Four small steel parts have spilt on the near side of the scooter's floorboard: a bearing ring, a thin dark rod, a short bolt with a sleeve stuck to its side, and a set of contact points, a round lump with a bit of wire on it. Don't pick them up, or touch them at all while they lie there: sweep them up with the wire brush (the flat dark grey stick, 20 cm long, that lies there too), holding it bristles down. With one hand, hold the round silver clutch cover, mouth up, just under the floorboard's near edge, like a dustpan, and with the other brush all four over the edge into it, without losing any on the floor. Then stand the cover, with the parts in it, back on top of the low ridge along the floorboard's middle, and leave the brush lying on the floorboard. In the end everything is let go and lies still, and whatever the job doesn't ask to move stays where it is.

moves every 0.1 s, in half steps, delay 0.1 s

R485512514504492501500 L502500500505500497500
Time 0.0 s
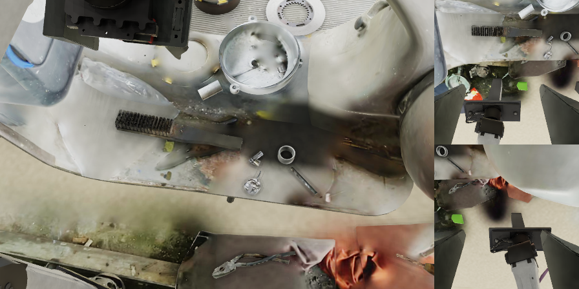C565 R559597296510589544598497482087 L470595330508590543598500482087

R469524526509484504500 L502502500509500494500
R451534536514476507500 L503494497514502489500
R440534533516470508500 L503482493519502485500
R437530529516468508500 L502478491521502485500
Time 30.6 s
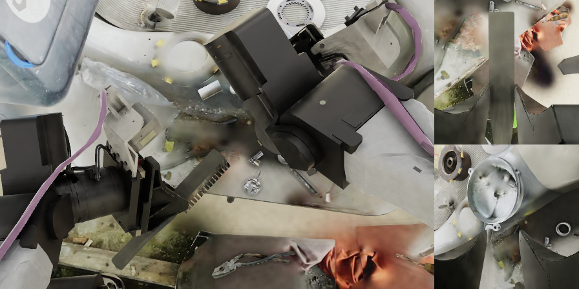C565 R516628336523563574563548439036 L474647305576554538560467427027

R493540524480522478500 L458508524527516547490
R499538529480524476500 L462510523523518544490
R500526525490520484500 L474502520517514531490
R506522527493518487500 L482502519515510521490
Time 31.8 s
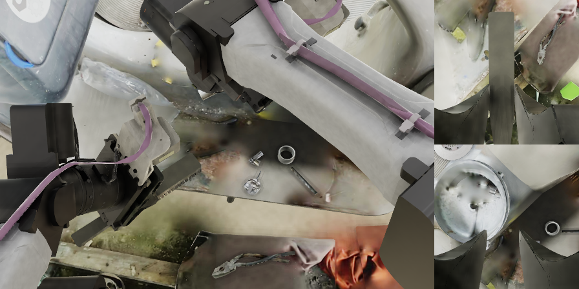C565 R513635342550572549556516419036 L464653310556573540557502418027

R523518517497508488500 L509510496
R519512512500506492500 L509504496
R518510508500504492500 L509502496
R518510506500504492500 L509502496
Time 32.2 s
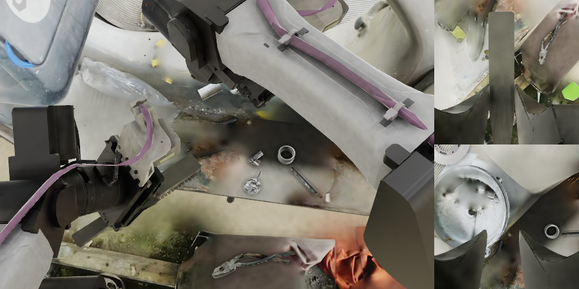C565 R514636343552572546554514417036 L464654310555573540557503418027

R518510506500504490500 L509502496
R518510506500504490500 L509502496
R518512508500504492500 L509502496
R518514506500504492500 L509502496
R518514506498504490500 L510500498
R519514504498504490500 L510496498
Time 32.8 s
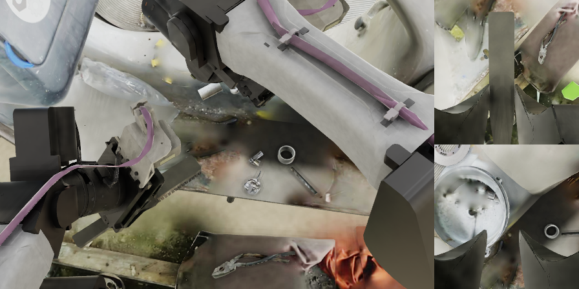C565 R514636343552572546554514417036 L464654310556573540556502417027

R518514506500504492500 L508496498
R518514506500504492500 L506496499
R518516506498504490500 L506496499
R519516504498504490500 L506498499
R518514506500504490500 L506498499
R518514506500504490500 L506498499
R518514506500502490500 L506498499
R518514506498502490500 L506498499
R517516504498502490500 L506496499
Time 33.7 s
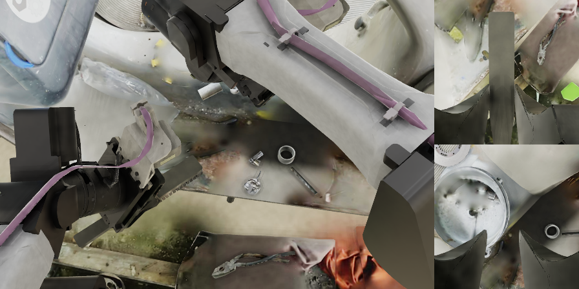C565 R514636343552571546554514417036 L465654310556573540556502417027

R517516504498502490500 L506496499
R517516504498502490500 L504498499
R519516504498502490500
R519516504498502490500
R519516502498502490500
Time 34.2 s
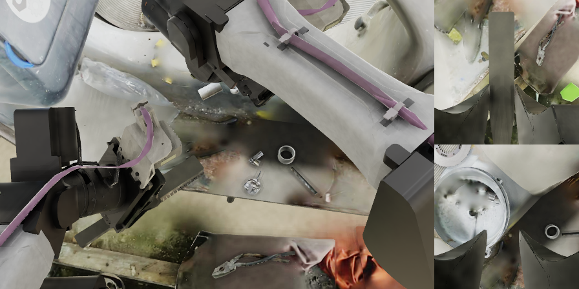C565 R514636343553571546554514417036 L465654310557572539556502417027

R517516502496502491500
R517516502496502491500
R520526506497502495500
R525532511500504498500
R529546510498502500500
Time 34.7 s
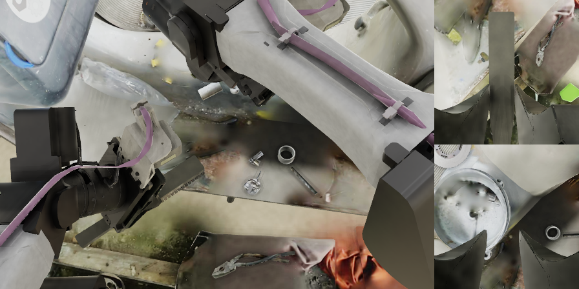C565 R515637344553571547553515417036 L465654310557572539556501417027

R528548506497500505500
R524528498
R521514493
R518504498
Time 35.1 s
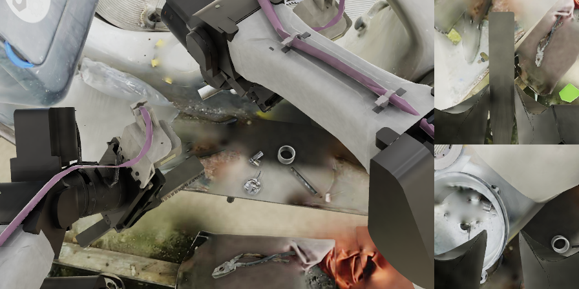C565 R517646346552572545552515416036 L465654310557572539556501417027

R516504498
R520506497
R518506496
R518506496
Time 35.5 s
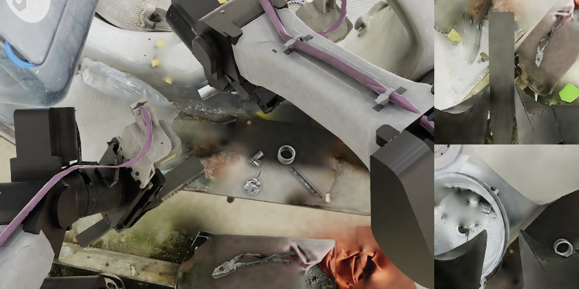C565 R517649347551573546552516416036 L465654310557572539556501417027

R518504496
R513498495500500500500
R509492494502498500500
R507490494
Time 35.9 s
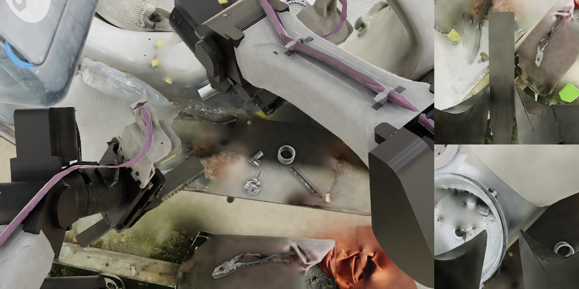C565 R518650348551573546552516416036 L465654310557572539556501417027

R509490494
R511488493
R511488493
R511488493
R511488493
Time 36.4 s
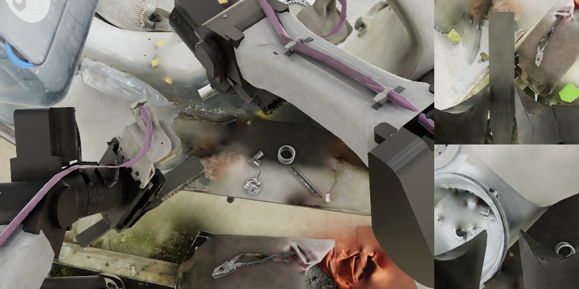C565 R518650348551573546553516417036 L465654310557572539556501417027

R507488496
R506492499
R504496499
R504500499
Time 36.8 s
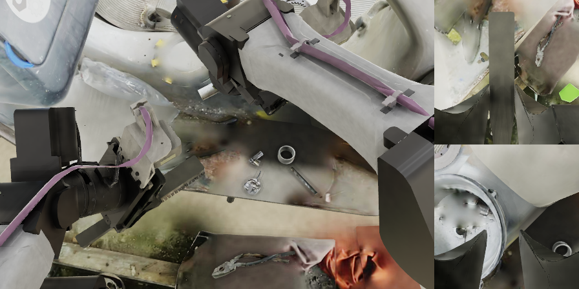C565 R518649347550573547553517417036 L465654310557572539556501417027

R504500499
R504500499
R504500499
R504500499
R504500499
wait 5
R502498501500500500463
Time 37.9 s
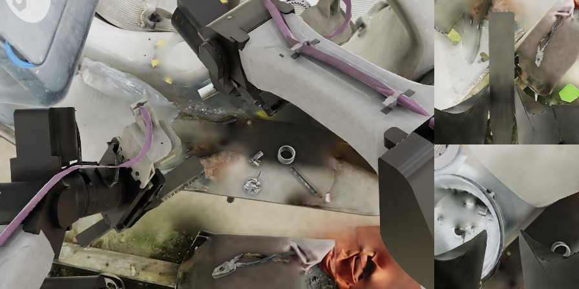C565 R518649347550573547553517417036 L465654310557572539556501417027

R502500501500500500463
R502500501500500500484
R501506498498500500489
R501506498498500500489
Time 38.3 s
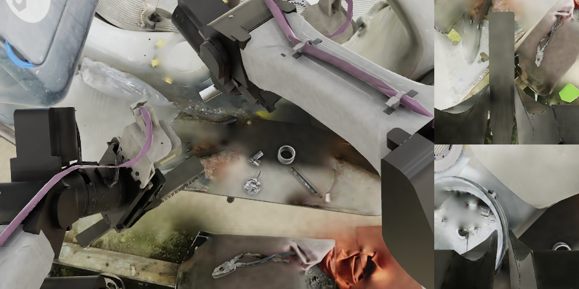C565 R518648347550572548553518417012 L465654310557572539556501417027

R501504498498500499489
R501504498
R501504498
R501504498
R501504498
R500504498
R500504500
hold
R498504500
hold
hold
hold
R498504500
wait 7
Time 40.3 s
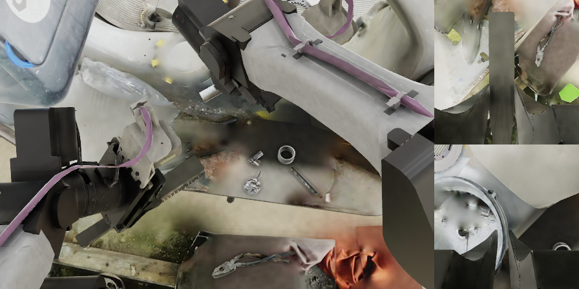C565 R519648347550572548553518417012 L465654310557572539556501417027

R499504502
R499504502
R499504502
R499504502
R499504502
R499504502
R494486501500500502490
R489470498
R487454487505496505490
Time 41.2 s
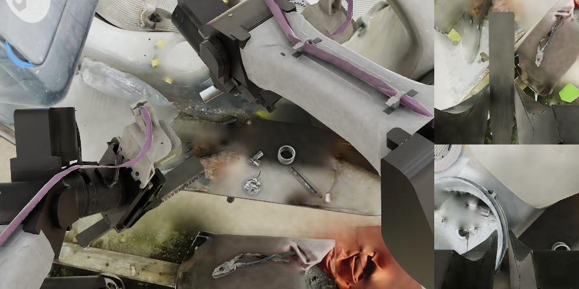C565 R519647347551572547553517417012 L465654310557572539556501417027

R483444479510494508490
R485452454512486509490
R489454427512478509490
R494458413512474509490
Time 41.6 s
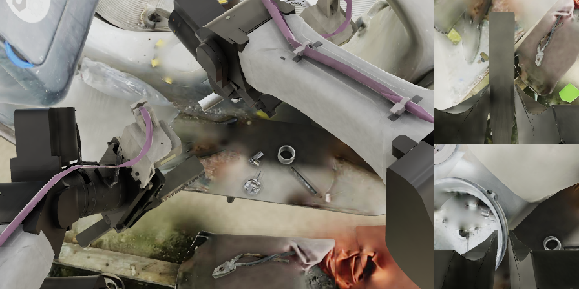C565 R518646342549573547556515419011 L465654310557572539556501417027

R498464412510474508490
R500476412510474506490
R499484410508474506490
R498482437508482506490
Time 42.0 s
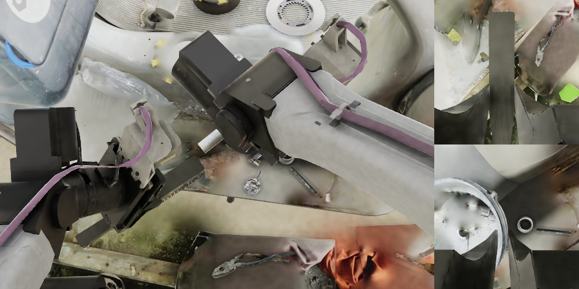C565 R518645327539573556569517429011 L465654310557572539556501417027

R498484439508484506490
R499490433510484508490
R500496414508480508490
R498488441510486508490
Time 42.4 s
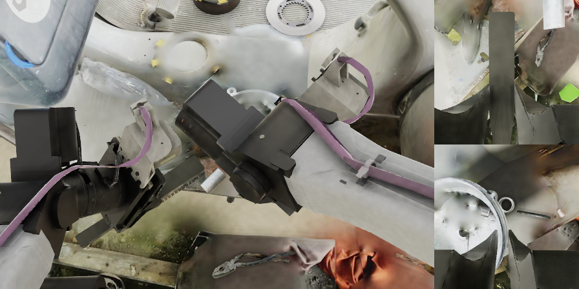C565 R518647317534573559575516436011 L465654310557572539556501417027

R499490445511490510490
R499500436511490510490
R502506419508488508490
R500496447511494510490
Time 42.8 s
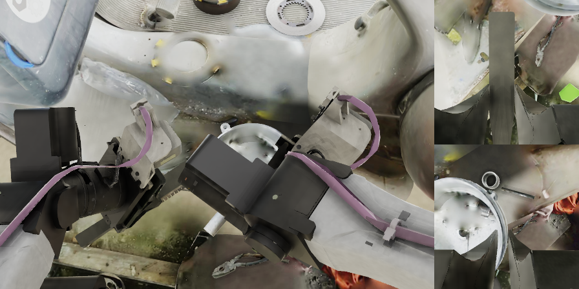C565 R517649306528574561581516443011 L465654310557572539556501417027

R502500448511496510490 L510498506500506502490
R507508441511494510490 L517498510500510502490
R509516424509490510490 L524498513499514502490
R509506449511496510490 L515496513499508502490
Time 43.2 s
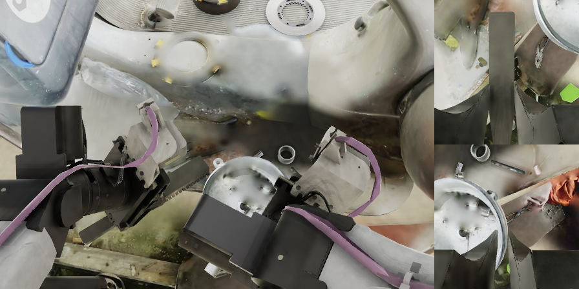C565 R517652294522574564586516451011 L468655310559572536551500414027

R507520461511500510490 L529488526501514504490
R506540466511500510490 L545480541503524503490
R506548466509500510490 L549478544503524503490
R505558478509502510490 L550478546503528503490
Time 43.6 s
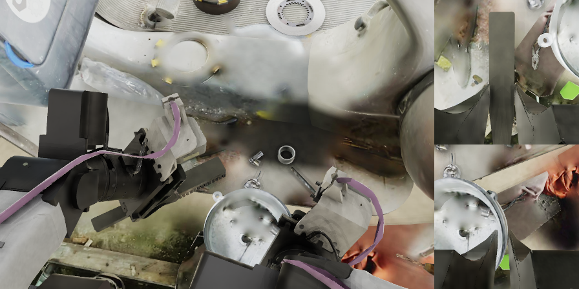C565 R517658288519574565587517454011 L473656313562573528542499409027

R504570493508504508490 L550478548505532503490
R509570496507504503490 L545478551507530503490
R516574500506504499490 L539480552506534501490
R514574505507504503490 L538480555506540499490
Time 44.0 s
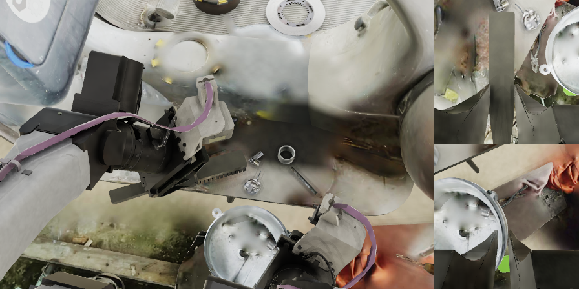C565 R516669286517574565587520455011 L480655319563576516528497404027

R516562507506504501490 L532482548508536498490
R527536529505506497490 L533484552510542498490
R524514550506508499490 L533484554508544498490
R521502546506508499490 L530484550509538496490
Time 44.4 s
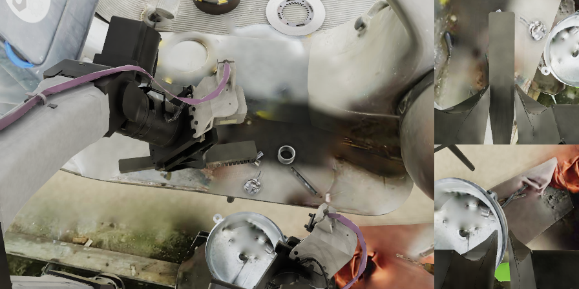C565 R516679288517574566586522453011 L484655326564577503511495401027

R525502535503504495490 L527486547509538496490
R518498533 L526486541507536496490
R514496534504502499490 L527488545509534496490
R511496522 L523490536509528494490
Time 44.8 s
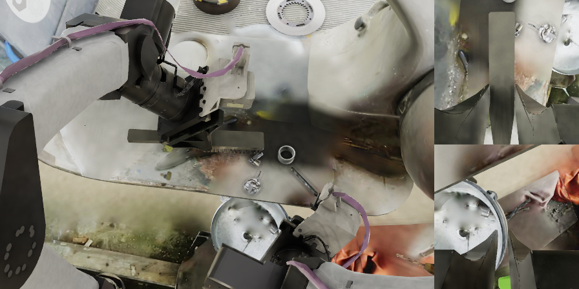C565 R518679295519573566584522451011 L487654332563577492494495400027

R507498511 L519496526507520494490
R502496508 L517502519505514495490
R499496506503502505490 L514506515503510495490
R499496506503504505490 L514506515503508495490
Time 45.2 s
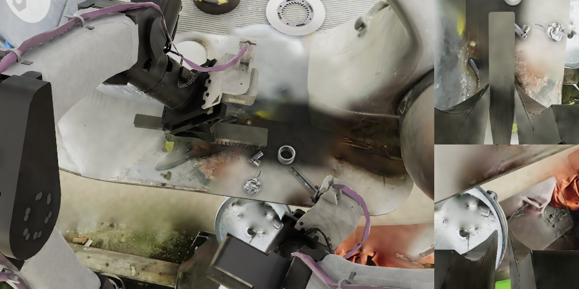C565 R519679296521573565585519451011 L489655335563577488485497401027

R499496504505504505490 L514506517503506495490
R499496504505504505490 L514504517503506497490
R499494506505504505490 L514500515503504497490
R497494507506504507490 L511494514503504497490
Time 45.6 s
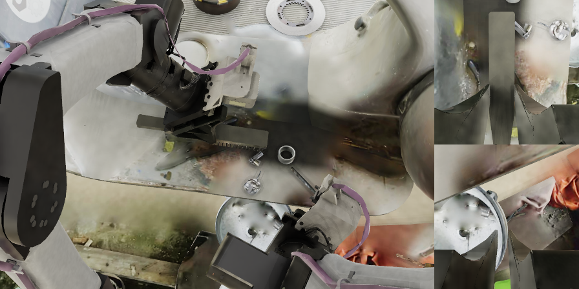C565 R520679296521573565585519451011 L490658336563577487483497402027

R497494507506504507490 L511494512
R499494506505504505490 L509494512
R497494507505504505490 L509494510
R497494507506504507490 L509494510
R497492507506504507490 L509494510
R497492507506504507490 L509494510
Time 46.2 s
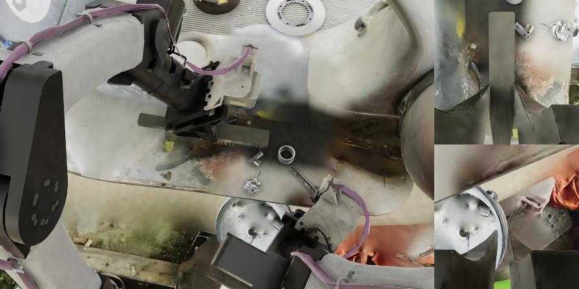C565 R520679296521573565585519451011 L490658336563577487482497402027

R497492507506504507490 L509494510
R497492507506504507490 L508496506
R497492507506504507490 L506496501
R497492507506504507490 L504498499
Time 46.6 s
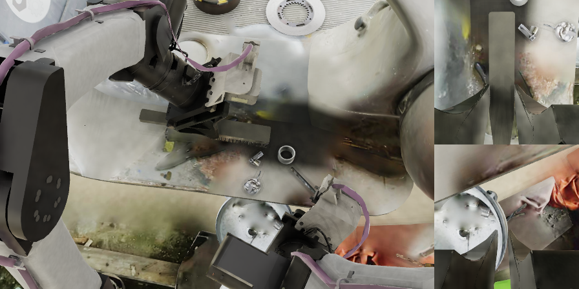C565 R520679296521573565585519451011 L490657338563577487482498402027

R499492504505504505490 L504498499
R501494504503504505490
R501494504
R503494503
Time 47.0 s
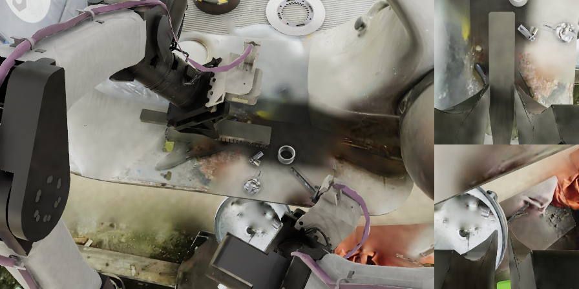C565 R519679296521573565585520451011 L490657338563577487482498402027

R502494501
R502494501
R502494501
R502494501
R502494501
R502494501
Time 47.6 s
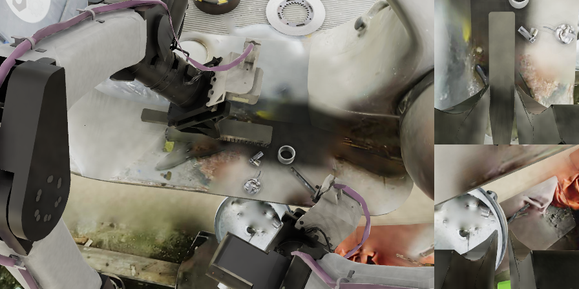C565 R519679296521573565584521450011 L491657338563576487481499402027

R502496501
hold
hold
hold
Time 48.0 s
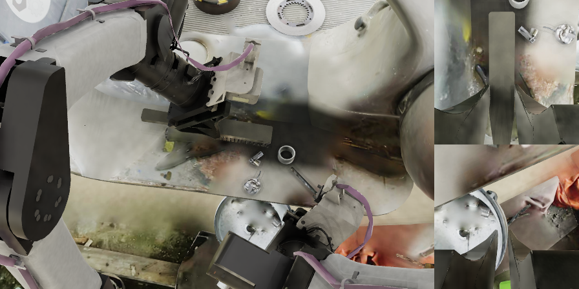C565 R519679297520573566584522450011 L491657338563576487481499402027

R500496500499500502490 L498512499
R499492502495500505490 L493526497
R496488501494500508490 L491536488500498500490
R495490497489496507490 L486544475
R494498493488494503490 L481536455494498501490
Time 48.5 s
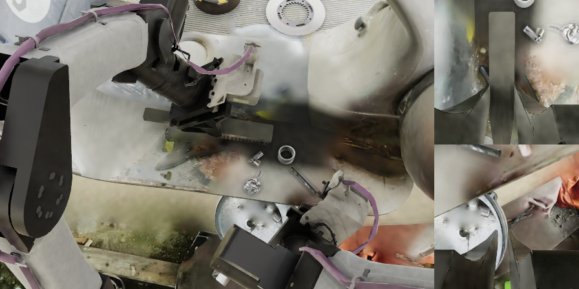C565 R519677298518573566582526448011 L491659338564576488481501402027

R496502491490494500490 L479522445495498503490
R498506490491494498490 L474520434494496508490
R496504493493496497490 L473520430492496510490
R498504492493496497490 L474520432492496510490
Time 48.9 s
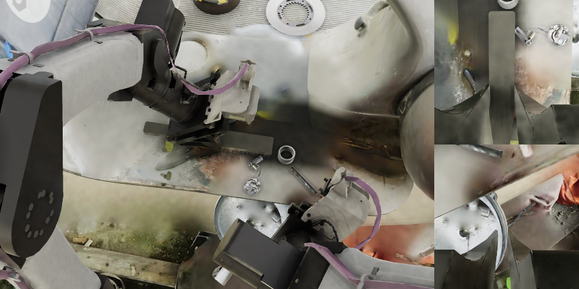C565 R519677298517575564582526448011 L491660333566574488480502402027

R496502493493496497490 L474520434493496512490
R494502493496496499490 L474518434493496512490
R495502495496496499490 L474518434493494512490
R495502495496496499490 L472518435494494512490
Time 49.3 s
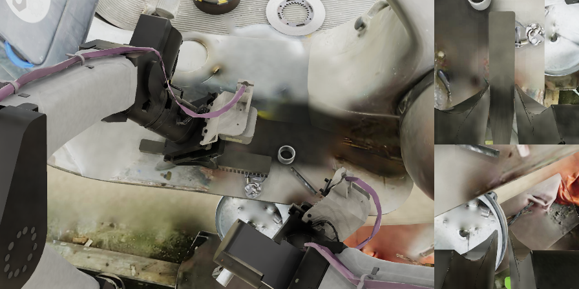C565 R520677297518575564582525448011 L490660325566574487480501402027

R495502495496496499490 L472518435494494512490
R495502495496496499490 L474516440493494512490
R495502495496496499490 L477514446491494512490
R495502495496496499490 L477510454489494513490
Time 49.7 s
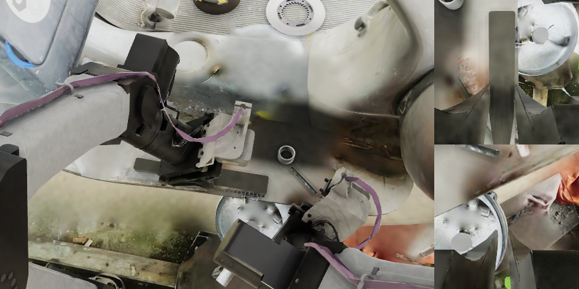C565 R520677297517575564582525448011 L488660318565575487480500402027

R495500495 L478508458484496512490
R495500497 L480490478490496509490
R494498499 L482472494497496505490
R492498502 L489456533508496500490
